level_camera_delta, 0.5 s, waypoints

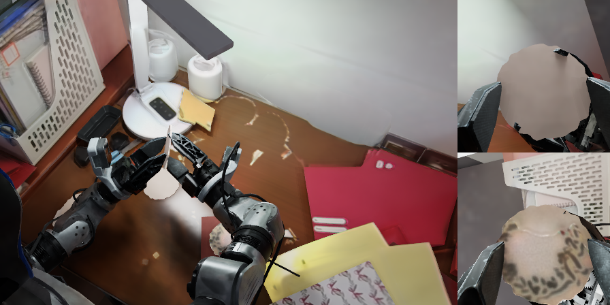R -101 594 430, -71 -18 69, -26 97 -1, 65. L -116 596 428, 78 -49 39, 15 -45 -88, 65. Camera 759, 0 82 58, 100 0 0

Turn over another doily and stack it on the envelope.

R499500500499499500489 L501501501500500501516
